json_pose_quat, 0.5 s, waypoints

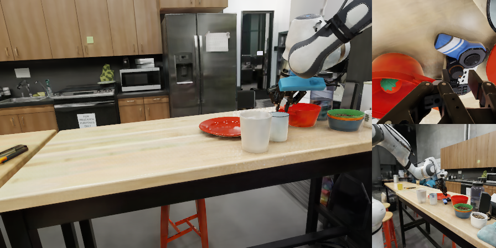R 544 -175 91, 34 -24 -91, 65 76 4, 31. Camera 22 625 307, 80 -53 -28, -57 -82 -6
{"arm": {"position": [0.544, -0.175, 0.091], "rotation": [0.205, 0.340, 0.916, -0.052], "gripper": 0.031}}

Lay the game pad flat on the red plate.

{"arm": {"position": [0.577, -0.174, 0.076], "rotation": [0.193, 0.420, 0.884, -0.079], "gripper": 0.070}}
